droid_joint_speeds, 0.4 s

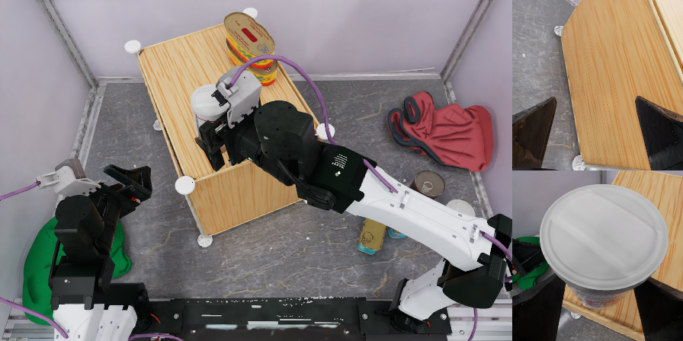R joints 64 87 97 -19 17 4, 252 93 411, 68 71 -16, 72 -69 -2, 66. L joints 0 21 33 -23 -2 -35, 237 292 254, 98 4 -20, 15 -82 56, 84. Camera -156 1 961, 50 3 -86, 1 -100 -3

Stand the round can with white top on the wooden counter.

[-0.23, 0.37, 0.41, -0.05, -0.25, -0.04, 0.46, 0.00, 0.00, 0.00, 0.00, 0.00, 0.00, 0.00]
